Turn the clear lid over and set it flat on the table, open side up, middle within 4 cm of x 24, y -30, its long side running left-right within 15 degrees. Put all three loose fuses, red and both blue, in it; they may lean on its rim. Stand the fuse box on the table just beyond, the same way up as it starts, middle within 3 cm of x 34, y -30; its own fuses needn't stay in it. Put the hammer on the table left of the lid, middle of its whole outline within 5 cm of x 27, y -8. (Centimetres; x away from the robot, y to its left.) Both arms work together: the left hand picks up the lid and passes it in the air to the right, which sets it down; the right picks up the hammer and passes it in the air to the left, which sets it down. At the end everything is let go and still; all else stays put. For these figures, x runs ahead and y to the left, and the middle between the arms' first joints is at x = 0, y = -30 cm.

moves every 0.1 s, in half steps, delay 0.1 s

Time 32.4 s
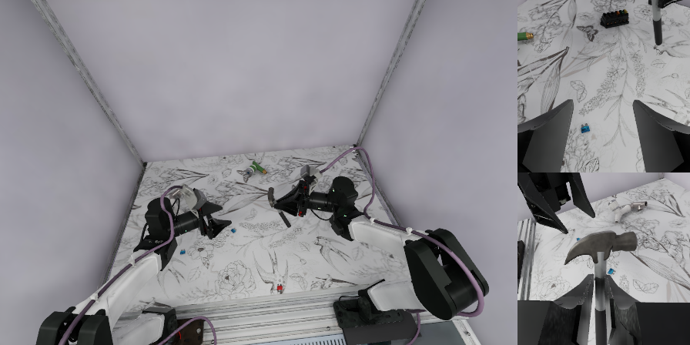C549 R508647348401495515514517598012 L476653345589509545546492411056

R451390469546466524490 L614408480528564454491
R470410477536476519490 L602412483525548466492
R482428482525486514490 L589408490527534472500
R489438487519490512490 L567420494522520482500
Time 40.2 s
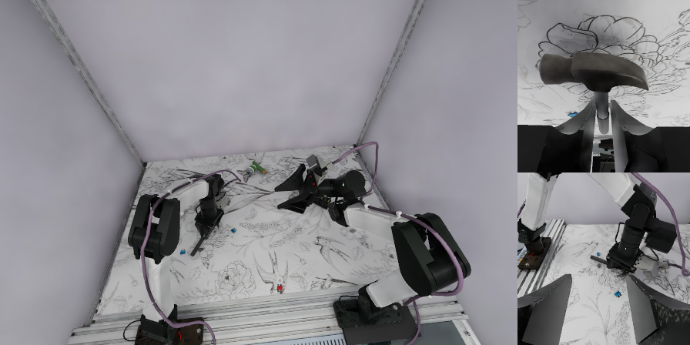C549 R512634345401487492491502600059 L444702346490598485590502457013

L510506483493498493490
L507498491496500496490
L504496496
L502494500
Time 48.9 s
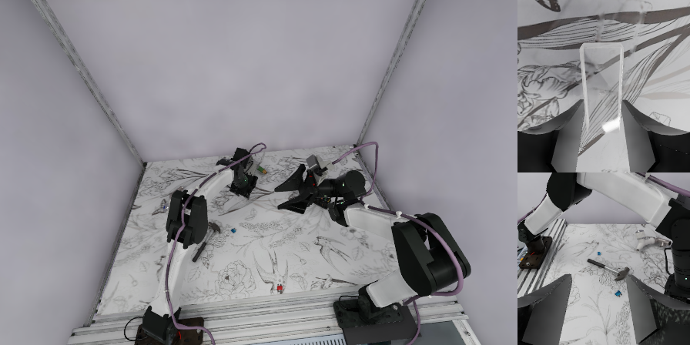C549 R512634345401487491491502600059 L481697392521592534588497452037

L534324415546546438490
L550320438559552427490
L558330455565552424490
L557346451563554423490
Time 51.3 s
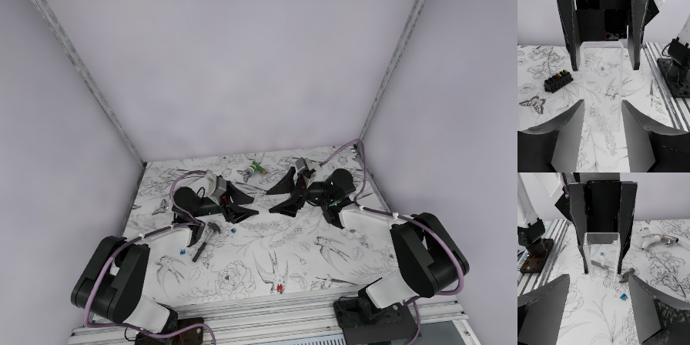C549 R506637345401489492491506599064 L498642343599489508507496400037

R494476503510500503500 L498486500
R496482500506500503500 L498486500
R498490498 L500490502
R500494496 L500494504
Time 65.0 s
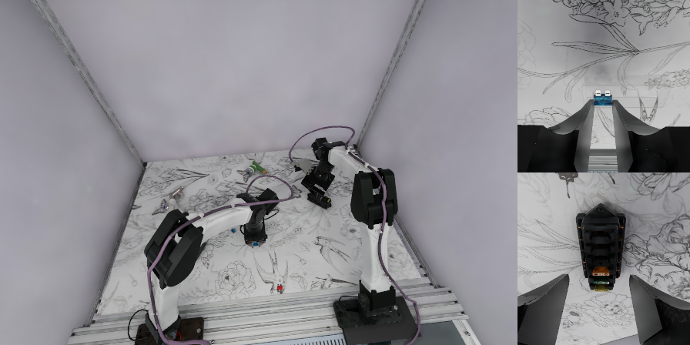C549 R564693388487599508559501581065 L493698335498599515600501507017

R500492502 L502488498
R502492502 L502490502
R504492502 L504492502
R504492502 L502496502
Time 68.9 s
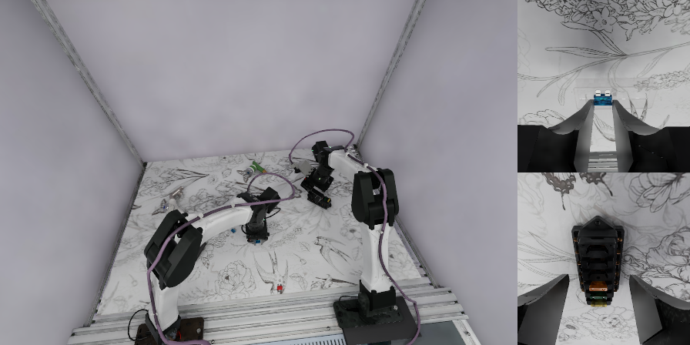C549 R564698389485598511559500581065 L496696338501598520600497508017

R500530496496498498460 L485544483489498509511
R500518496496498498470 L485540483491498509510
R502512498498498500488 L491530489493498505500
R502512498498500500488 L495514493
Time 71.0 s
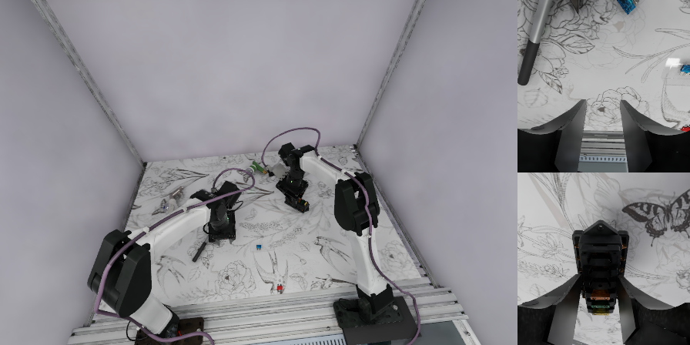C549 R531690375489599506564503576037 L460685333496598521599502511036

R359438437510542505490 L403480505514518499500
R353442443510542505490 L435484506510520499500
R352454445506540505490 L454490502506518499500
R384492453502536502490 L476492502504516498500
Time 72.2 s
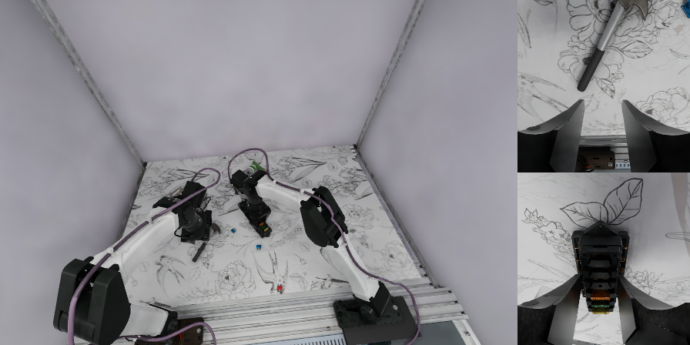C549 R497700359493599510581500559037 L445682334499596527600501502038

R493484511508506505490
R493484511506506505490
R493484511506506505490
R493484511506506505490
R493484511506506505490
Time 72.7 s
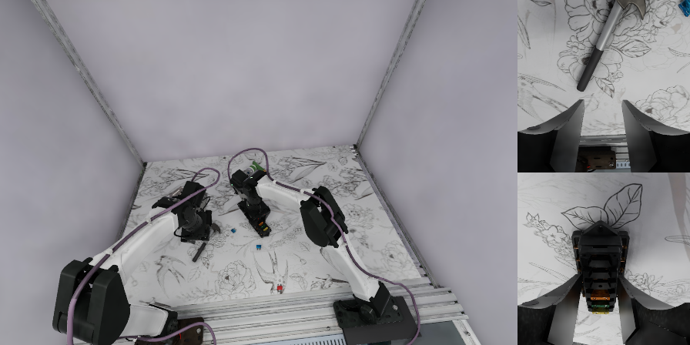C549 R497700359493599510581500559037 L445682334499596527600500502038

R493484511506504505490
R493484511506504505490
R493484509506502505490
R493486509506502505490
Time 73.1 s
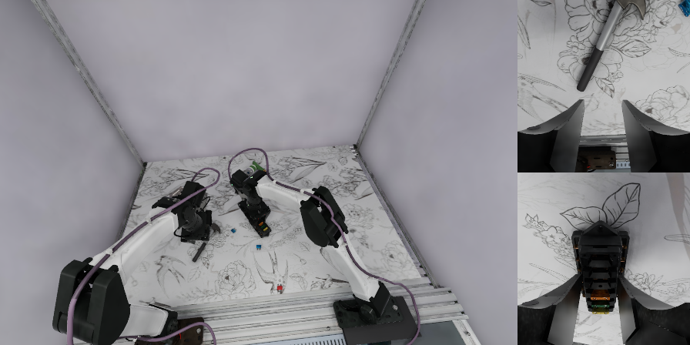C549 R497700359493599510582500557037 L445682334499596527600500502038

R493486509506500505490
R493486509506500505490
R493486507504498504490
R495488506
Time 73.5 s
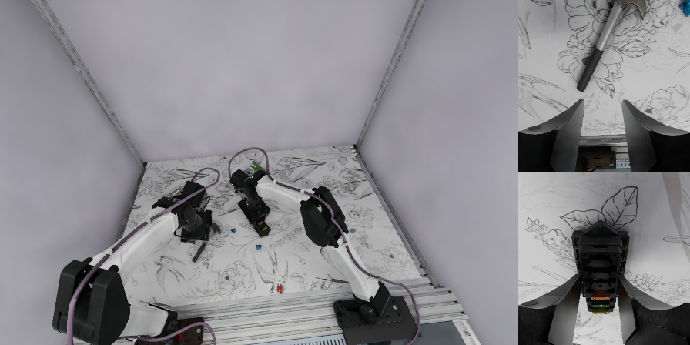C549 R496700360492599512582500557037 L445682334499596527600500502038

R498488502
R500488500
R500490500
R502490498
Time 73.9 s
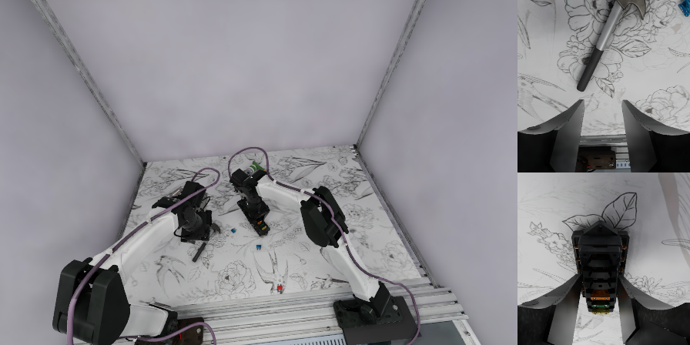C549 R495700361491599513582500557037 L445682334499596527600500502039

R502490496
R502492496
R503492494
R505494492
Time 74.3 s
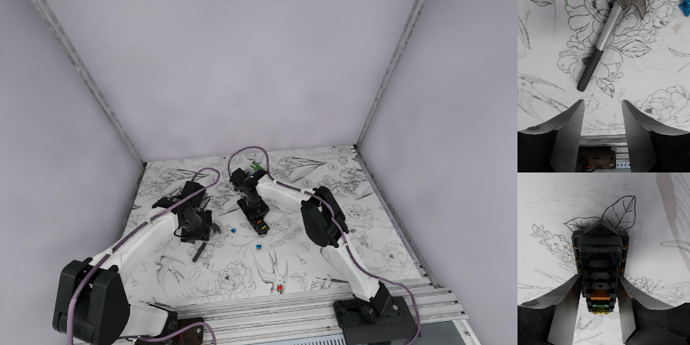C549 R495699362490599514582500557037 L445682334499596527600500502039

R507496491
R507500491
R507502491
R505504492
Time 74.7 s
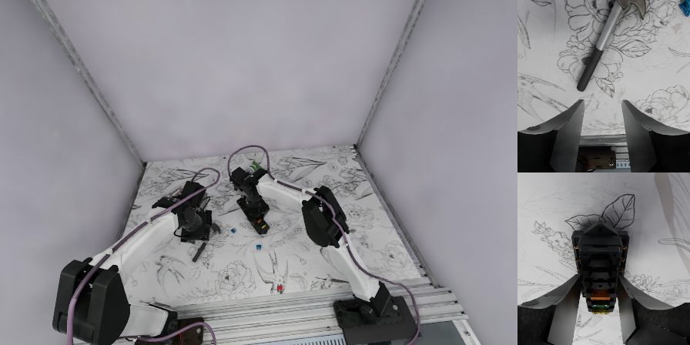C549 R496698361491599513582500557037 L445682334499596527600500502039

R502504496
R500504498
hold
hold
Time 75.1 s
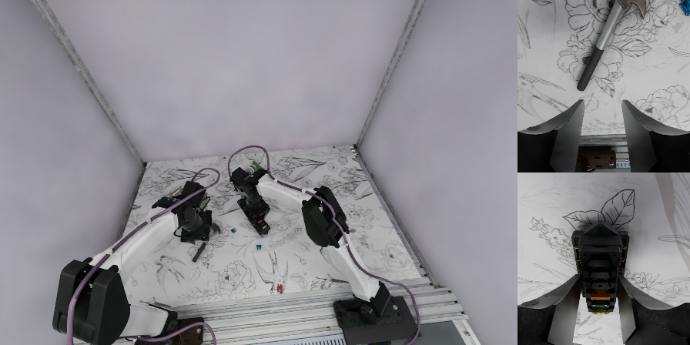C549 R496698361491599513582500557037 L445682334499596527600500502039

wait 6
R500504500
R500504500
R500512500
R500518500
R500524498
R500530498
R500530498
R502530498
R505528494498502498526
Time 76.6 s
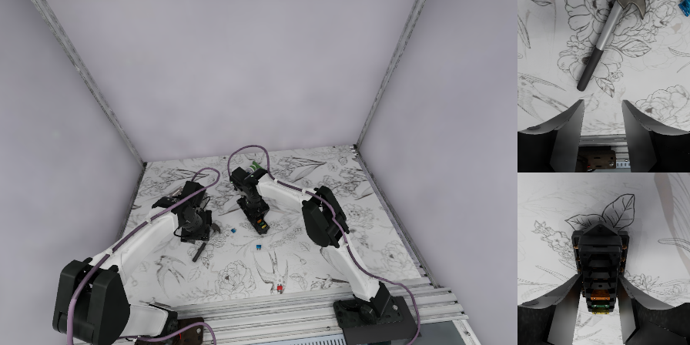C549 R495698362490599514582500557037 L445682334499596527600500502039

R507528495498502496526
R507528495498502496522
R507528493
R505524492
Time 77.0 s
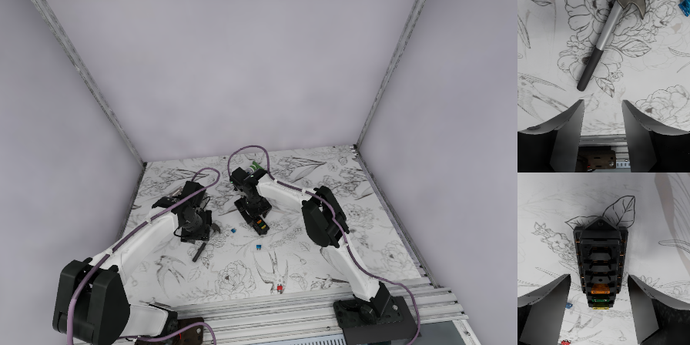C549 R495699361490599514582500557061 L445682334499596527600500502039

R503518494
R498510498
R498508500
R500506498
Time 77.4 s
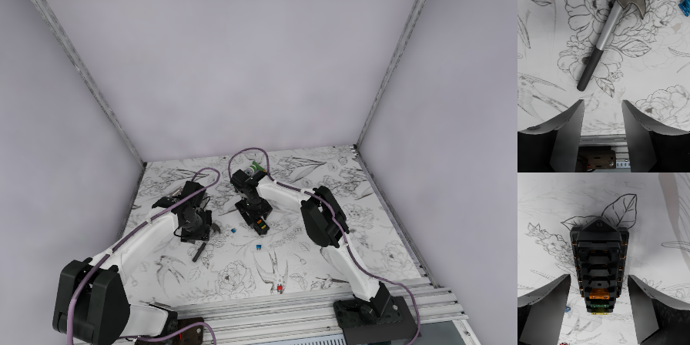C549 R496701361491599513582500557061 L445682334499596527600500502039

R502474498
R502442498
R508400481498506498500
R513364465500510500500
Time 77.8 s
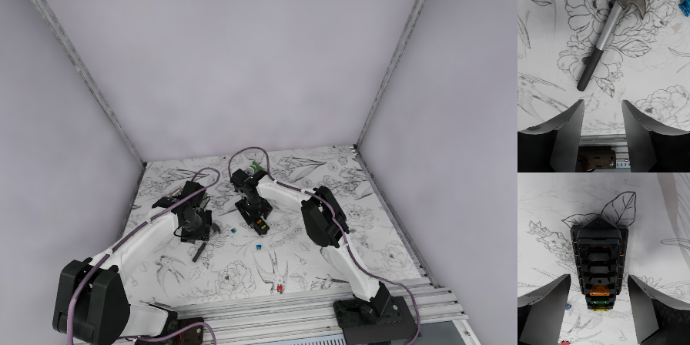C549 R495697361491599514583500556061 L445682334499596527600500502039

R534390411498524498494 L517504514498514502500
R548412364500534498494 L536508527496528502500
R555434332502542500490 L564516548494550503500
R545452333506548505494 L585524556490570505500
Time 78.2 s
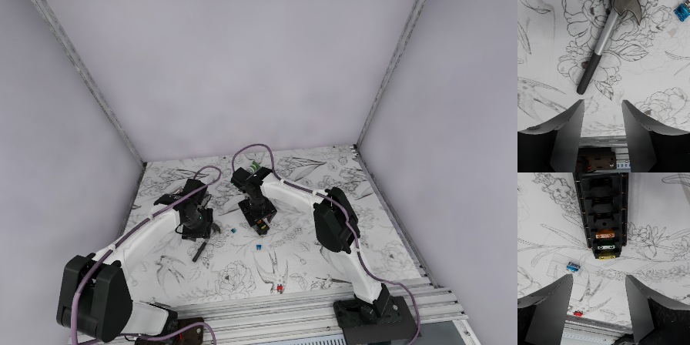C549 R503686343497599510589498547055 L448682338500597526600501495039

R533470352509554507491 L599526561488584505500
R535482359511558507494 L599524563488590505500
R537488361510560505491 L591530558488588505500
R537488359510560505494 L586540550486586505500
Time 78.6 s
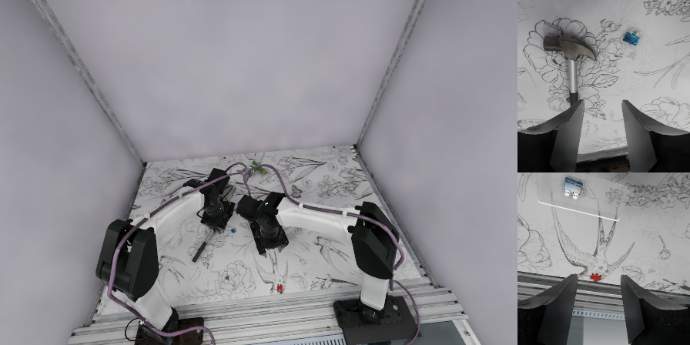C549 R510685317500599512596497527045 L463685351507598520591502459039

R528512392509552507495 L562562528488566503500
R521542422510544505500 L539580508488548503500
R511570467508532503500 L519576492492530501500
R501582494508522503500 L513568493496520500500
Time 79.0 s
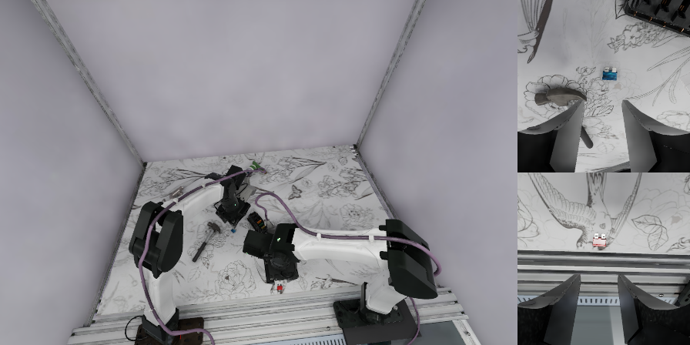C549 R516690300503599513600496508040 L470694355509599512578501438039

R489570511508514505500 L511552491498514498500
R487562513508508505500 L511538491498512498500
R489538511508504503500 L511526491498510498500
R493518511508502503500 L511522489498508498500
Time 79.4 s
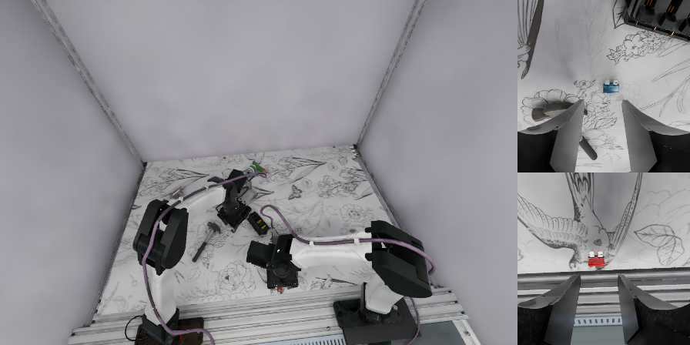C549 R515700300501599514600499502040 L470698356509599513576501436039

R497506510506500501500 L509522487496508500500
R501504508 L507522485496508500500
R508504505505500494500 L507520485494508499500
R510504505505500494500 L505514488496506500500
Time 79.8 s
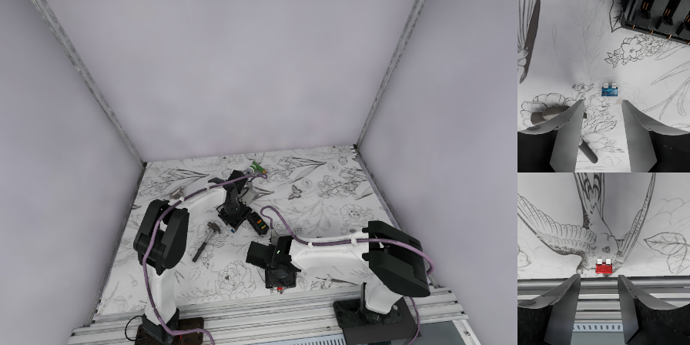C549 R513700301498599515600501502040 L471699355510599512575500434039

R510504503503500494500 L503508494
R510504501
R508502499
R508502499
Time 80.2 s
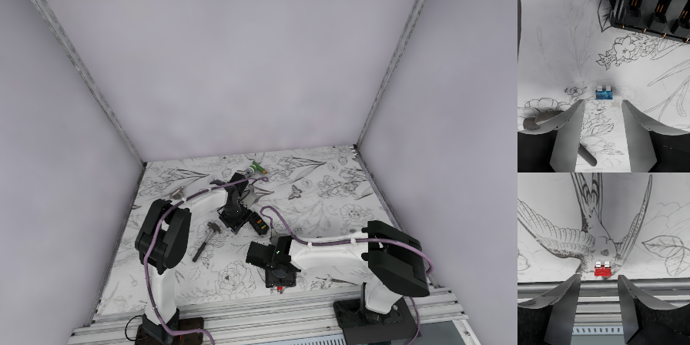C549 R514701301500599517600500502040 L471701354510599511574499432039

R506500499 L500496502
R504500498 L500496502
L500496502
L500496502
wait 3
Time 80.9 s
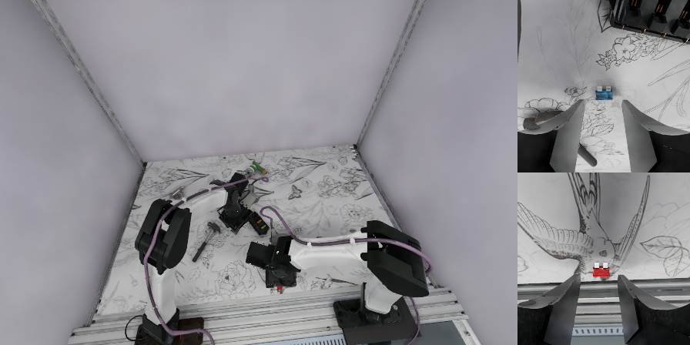C549 R514701301500599517600499502040 L471701354510599511574499432039

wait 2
R500502496500496500500
R501504494
R501504494 L502504502
R501502494 L502514502
R498514496 L504520502
R498528498 L504526502
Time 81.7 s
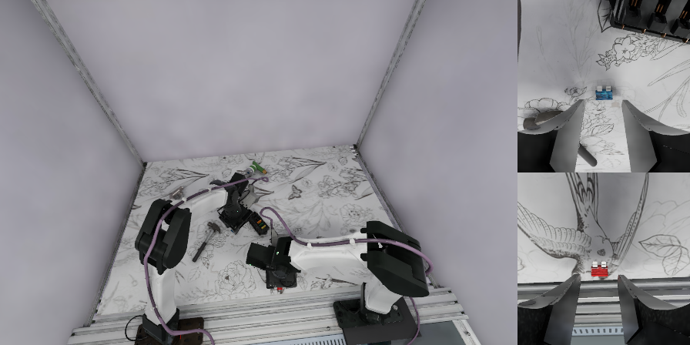C549 R515701301501599516600499503040 L471701354511599511574499432039

R498526498 L504524502
R494518501 L502522498
R488508503501496506500 L500520496
R488508503501496506500 L500516496
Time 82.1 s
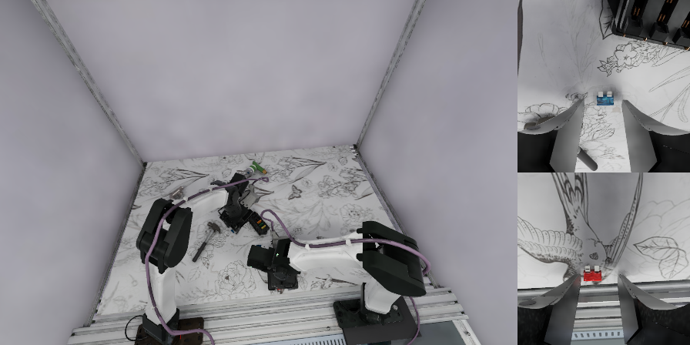C549 R516703300503599516600496503040 L472702355511599512574500432039

R488508503502496504500 L500516496
R488508503502498504500 L499516494
R488508503501498506460 L499516494498498502461
R488508503501498506460 L499512494498498502461
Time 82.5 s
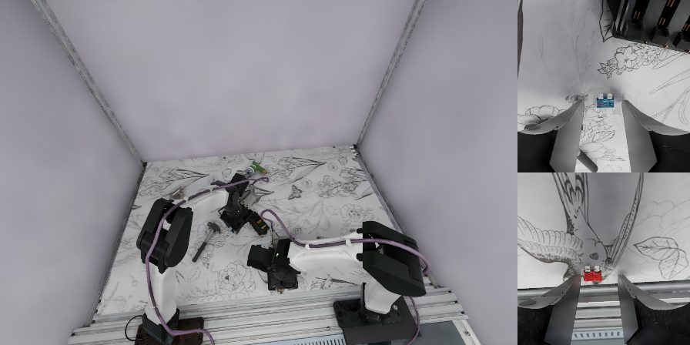C549 R516703300502599516600497503026 L472703355511599511574500432026

R492508501502498504475 L500506498500498502474
R496506500502498502484 L500504498500498500484
R496506500502498502484 L500504498500498500484
R496506500502498502484 L500504498500498500484
R496506500 L500504498
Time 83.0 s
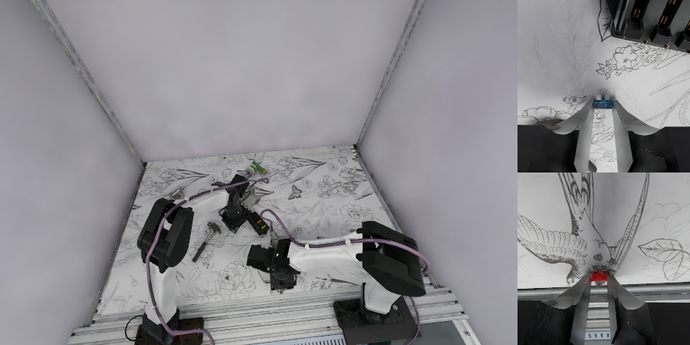C549 R515704300502599516600498503017 L472703355511599511574500433017

R496506500 L498504498
R496478500 L498476498
R496448500 L498446498
R487420533 L487406493500496500490
R476394566 L473366488500492500490
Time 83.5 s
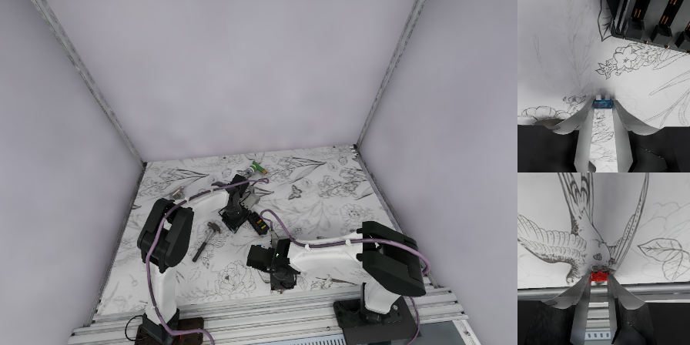C549 R516702300504599516600496504017 L471703354510599509574499433017

R458400613503496508490 L453362486502486498490
R463428641502494504490 L435368482506482497490
R473462644498490498490 L432398480506480499490
R476482638495486493490 L434428476502482500490
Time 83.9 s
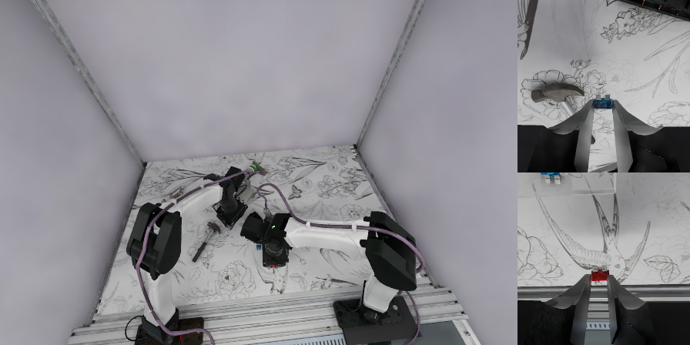C549 R508691321499598519600501502017 L466688353510599512578500438017

R476498606496486498490 L456456476498490502490
R477508580498486502490 L470470479496494502490
R484516541498488504490 L481470486
R482520522497492506490 L483470490
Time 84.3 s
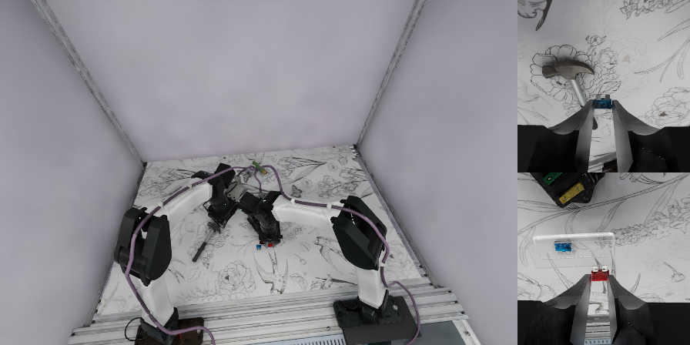C549 R508696334505599516600494505017 L462686351509599511581499441017

R476504516501494510490 L485470491
R475492514503496512490 L485470493
R479486512503498512490 L489470493
R481484508501498510490 L492474497
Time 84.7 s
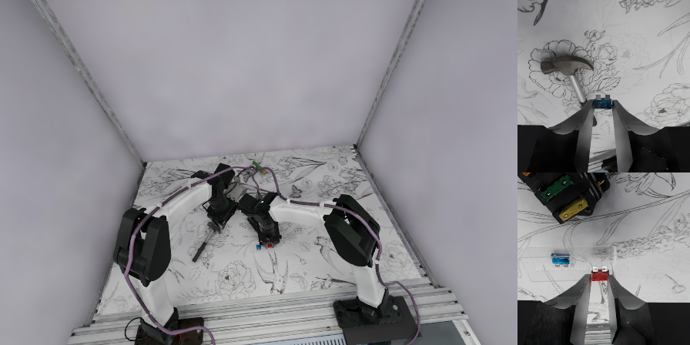C549 R507698335504599516600494508017 L461684350509599510581499441017

R483484509499500510490 L496484502
R485484507499500510490 L500494504
R485484507499500510490 L501500506
R487486509501500508490 L501500506
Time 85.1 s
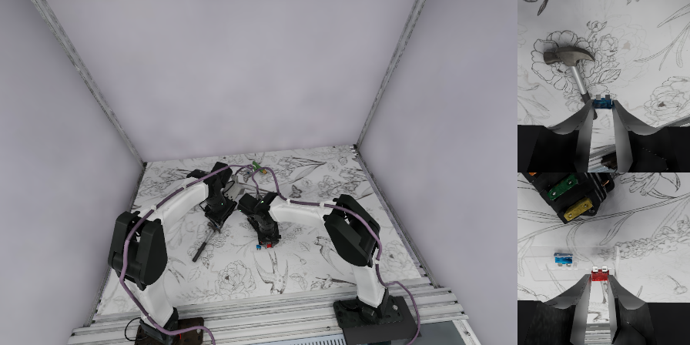C549 R506698335503599515600496508017 L461682349509599511581499442017

R489486509503500506490 L503500506
R491486509504500504490 L503500506
R493488507 L503500506
R496490504 L501500506
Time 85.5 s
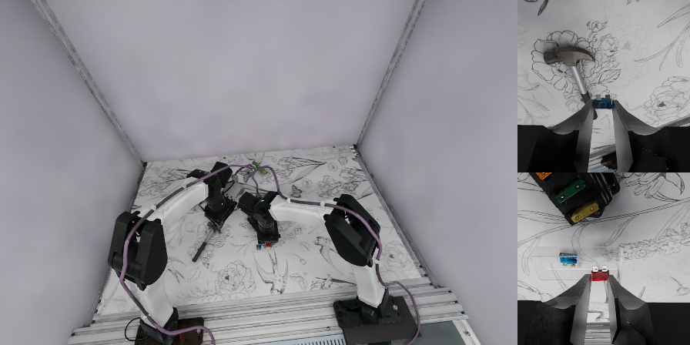C549 R505697336501599515600498508017 L461682349509599511581499442017

R500494502 L502502504
R502496500 L502504504
R502496500 L502504502
R502496500 L502504502
R502496500 L500504502
R502496500 L500504502
R502496500 L500504502
L502504502
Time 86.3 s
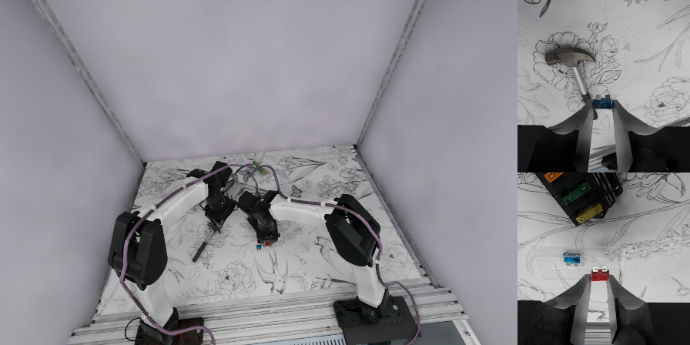C549 R505697336500599516600499508017 L461682349509599512581499442017

L500504502
hold
hold
hold
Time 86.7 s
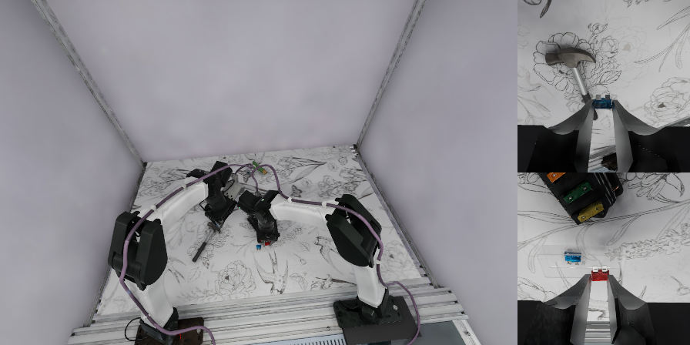C549 R505696336500599516600499508017 L461682350509599512581499442017

hold
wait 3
R502516500
R504530502
R504538502
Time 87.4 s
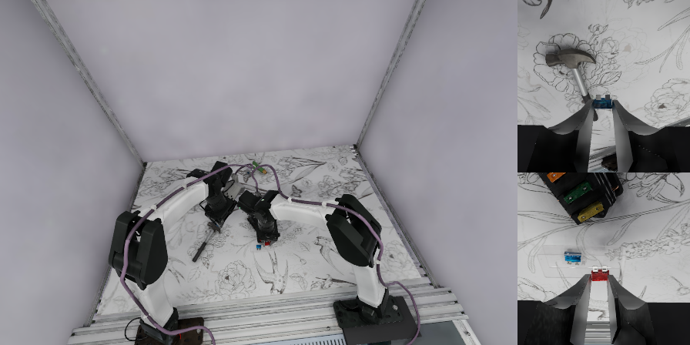C549 R505696336499599516600499508017 L461682350509599512581499442017

R506546501
R506540499
R504534496
R504530496
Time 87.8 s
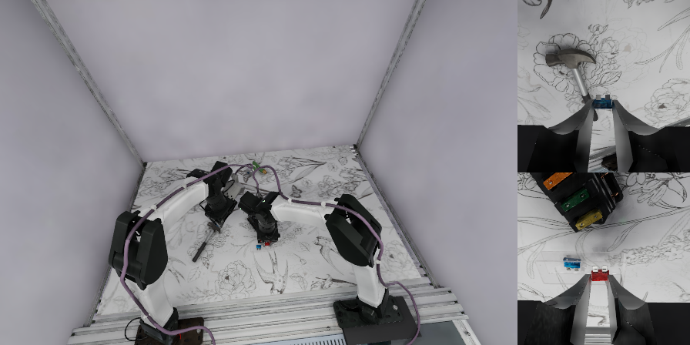C549 R505698337498598517600501508017 L461682350509599512581499442017

R507530495
R507530495496500496514
R509530493496500496511
R507528495496500496510
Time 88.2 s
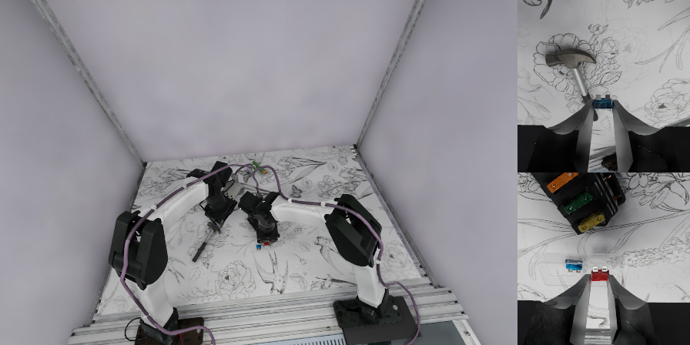C549 R505699337498598518600501508028 L461682350509599512581499442017

R504522496
R502516498
R502508498
hold
